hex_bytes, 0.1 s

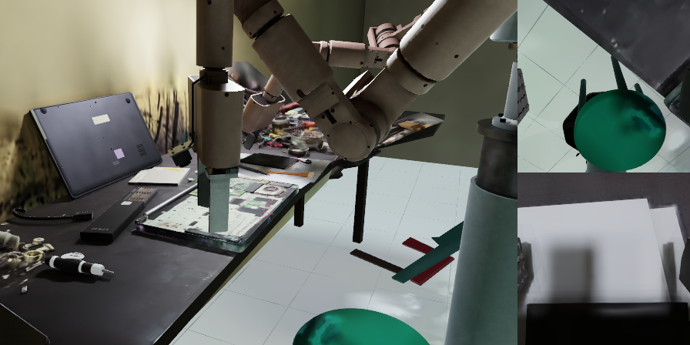R -54 330 1265, -45 86 25, 49 0 87, 82. L -67 243 580, -5 100 2, -29 -3 96, 82. Camera 364, 0 31 95, 100 0 0

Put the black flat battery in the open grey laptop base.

80080080080080080000B800800800800800800030
